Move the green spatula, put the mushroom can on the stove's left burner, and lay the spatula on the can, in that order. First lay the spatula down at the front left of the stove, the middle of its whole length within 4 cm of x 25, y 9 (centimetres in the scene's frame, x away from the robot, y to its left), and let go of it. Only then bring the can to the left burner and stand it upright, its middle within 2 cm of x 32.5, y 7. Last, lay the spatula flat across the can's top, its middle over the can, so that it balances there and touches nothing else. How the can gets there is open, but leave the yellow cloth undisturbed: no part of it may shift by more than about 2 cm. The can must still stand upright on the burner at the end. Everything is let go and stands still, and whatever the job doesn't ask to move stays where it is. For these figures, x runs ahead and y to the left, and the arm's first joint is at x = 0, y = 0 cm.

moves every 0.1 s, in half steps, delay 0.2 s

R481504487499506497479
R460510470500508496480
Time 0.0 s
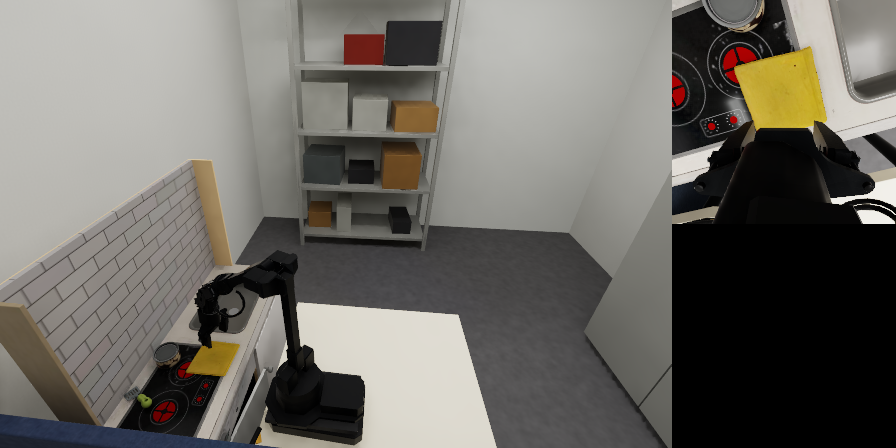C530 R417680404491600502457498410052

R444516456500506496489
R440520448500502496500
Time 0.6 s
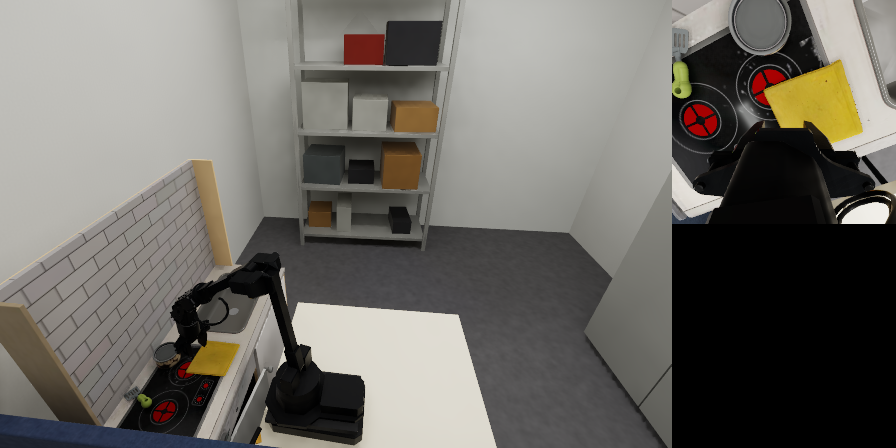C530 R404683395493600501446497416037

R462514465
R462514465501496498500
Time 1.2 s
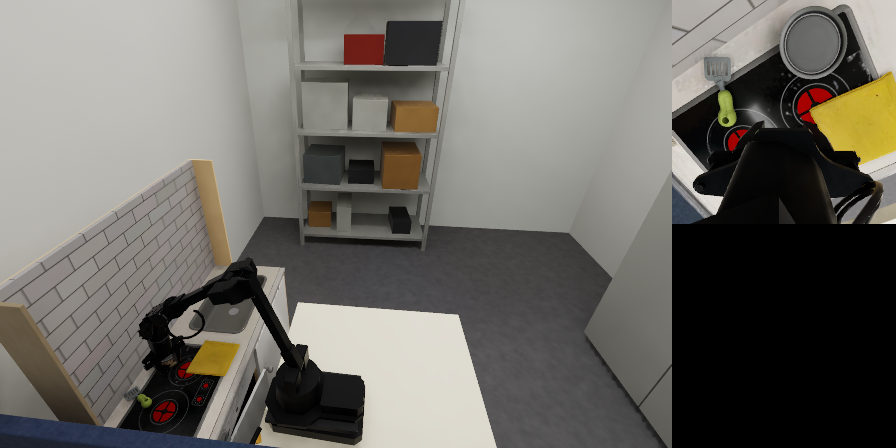C530 R389686384496600500438498421037

R463518463501500496500
R471516468501498496500
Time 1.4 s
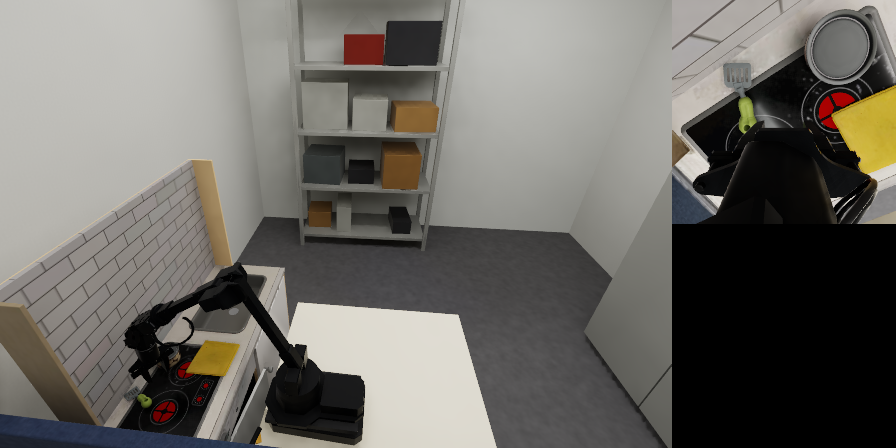C530 R383688380498600500436498423037

R482512479
R490516486
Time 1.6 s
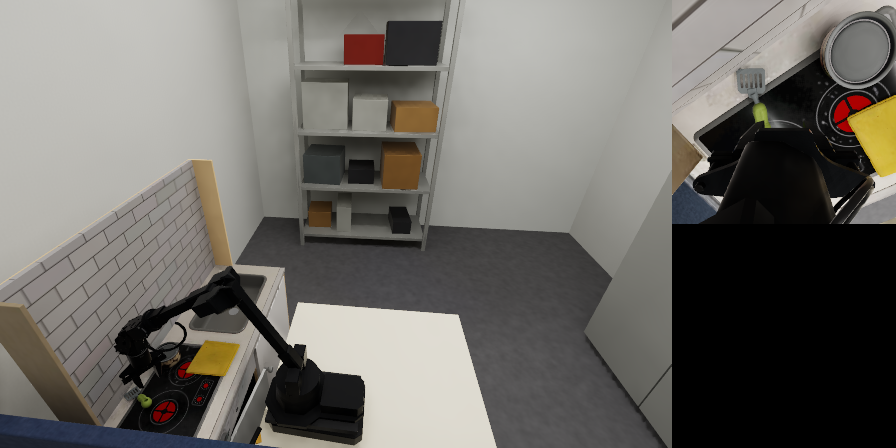C530 R381689378499600499435499424037

R492520486503498499500
R490520486
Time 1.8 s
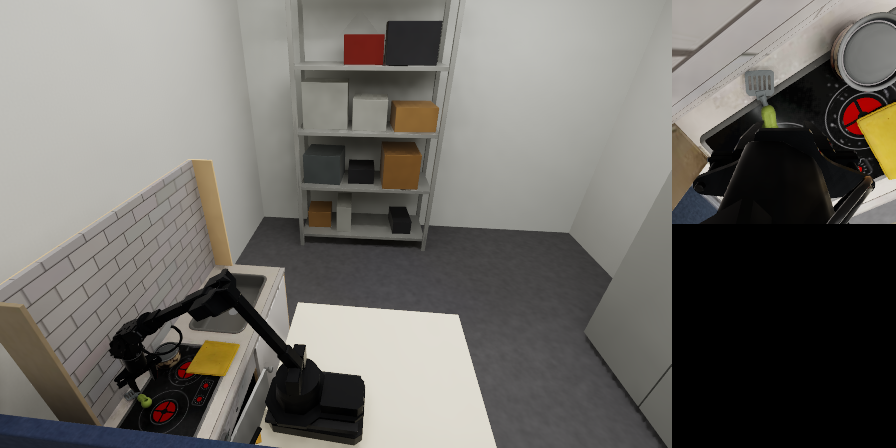C530 R380690377500600499435499424037

R490516486
R490516488500496500500
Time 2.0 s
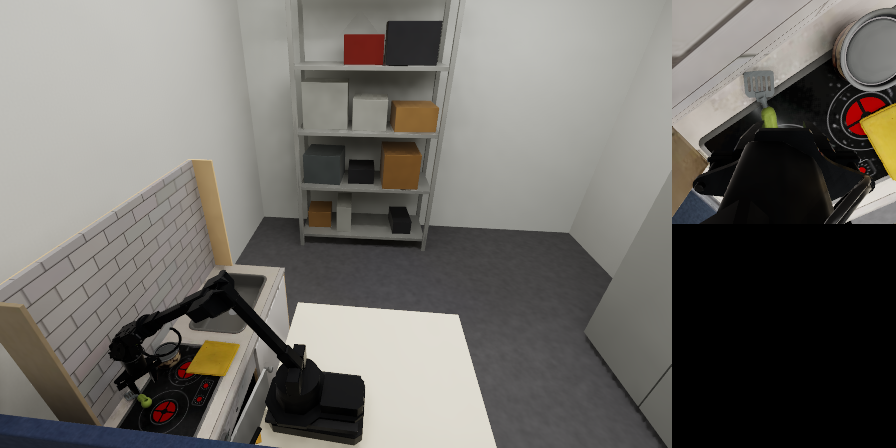C530 R380692376501600499435500424037

R490516488
R490516486
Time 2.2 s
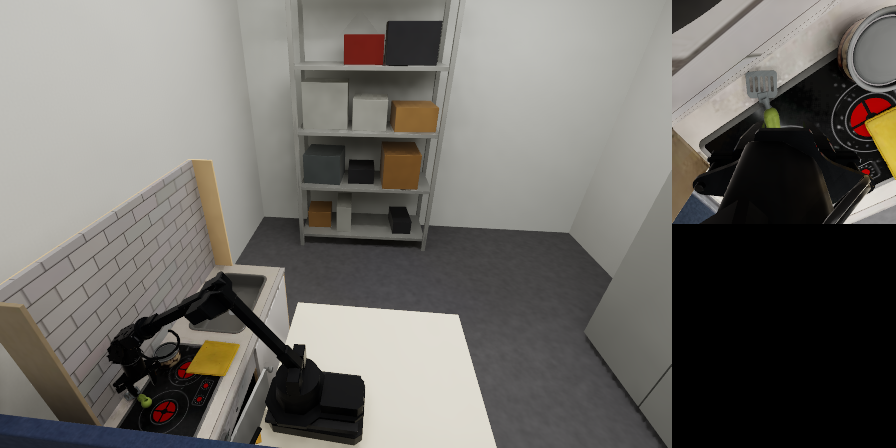C530 R379693376501600499435500424037

R494514487
R495508490
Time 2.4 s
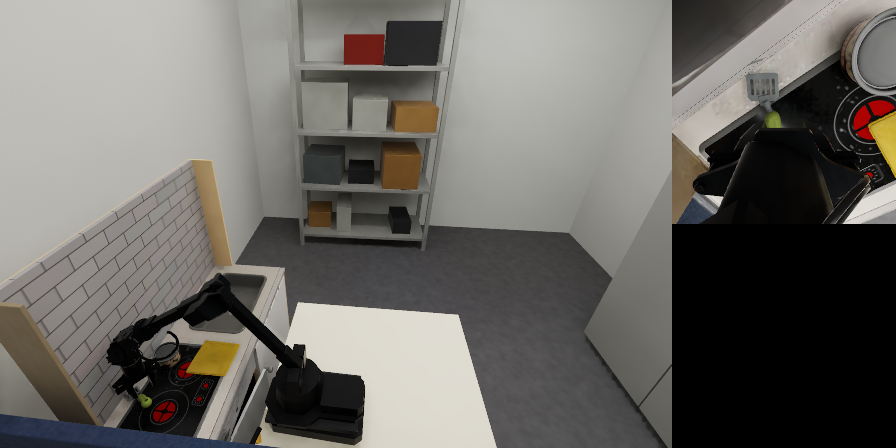C530 R379694376502600499434500425037

R495504492
R495502492
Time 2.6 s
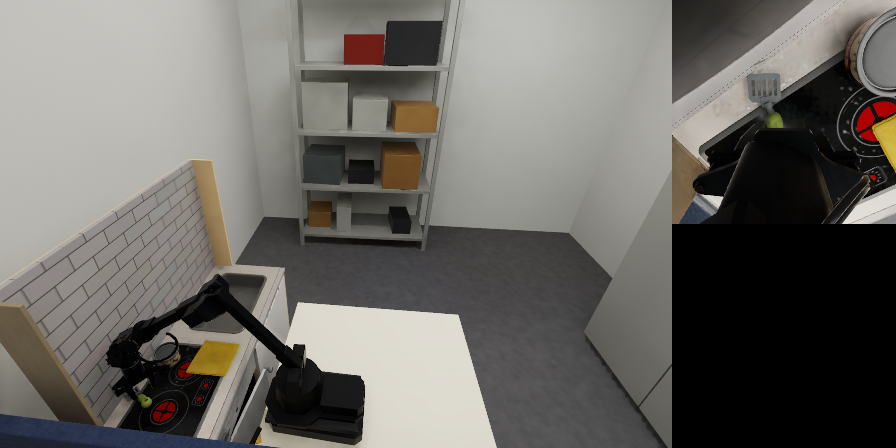C530 R379695376502600499434500424037

R496504492
R497504490
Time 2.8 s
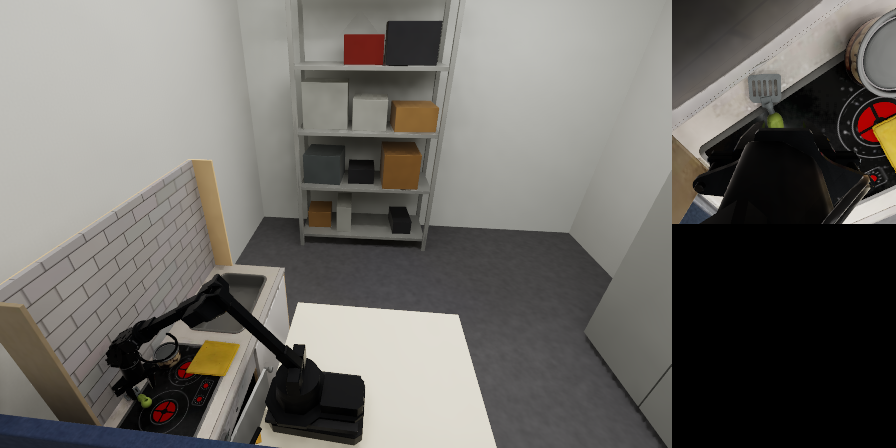C530 R378695376501600499435500424037

R498504493
R500502496
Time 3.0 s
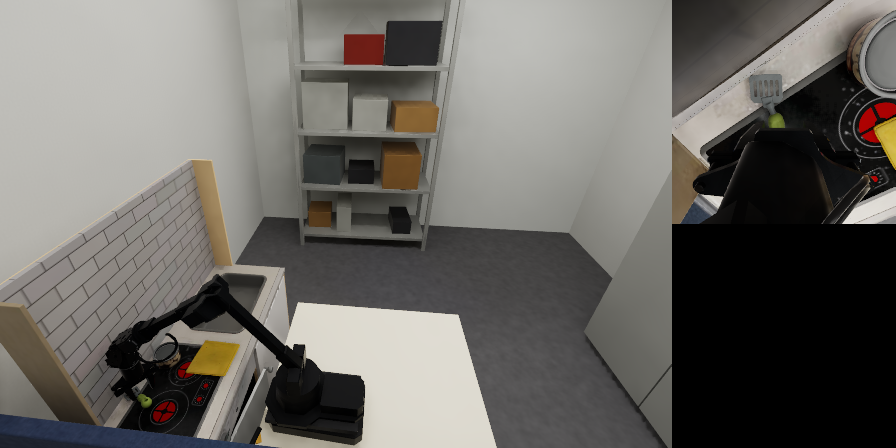C530 R378695375501600499435500424037

hold
hold
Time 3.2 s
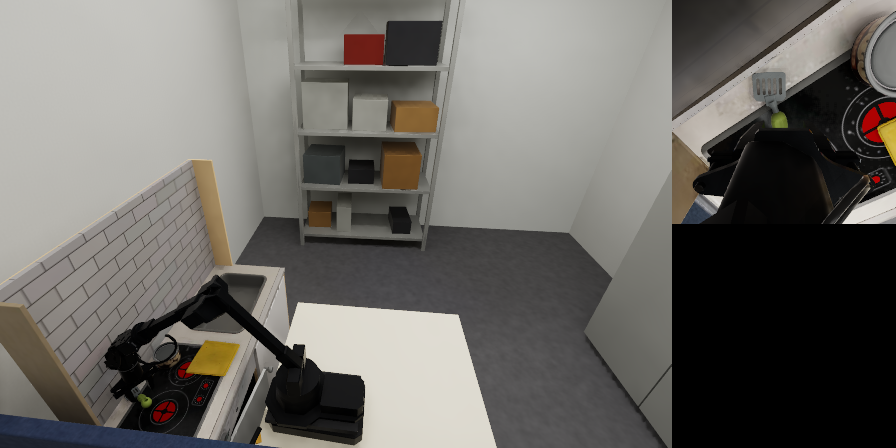C530 R378695374501600499435500424037

R498506499502492501500
R499512497503482499500
R499514497503480499500
